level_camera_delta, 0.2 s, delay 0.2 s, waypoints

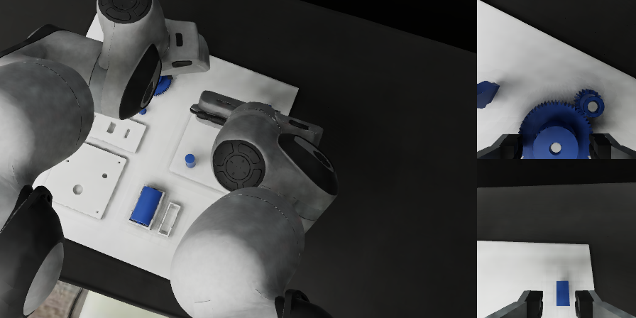R 41 1058 315, 14 85 50, 95 2 -31, 26. L -148 1079 388, 0 100 0, 100 0 9, 52. Camera 1109, 0 98 22, 100 0 0

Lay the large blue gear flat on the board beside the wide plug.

R540410430485498502552 L500500500500500500499
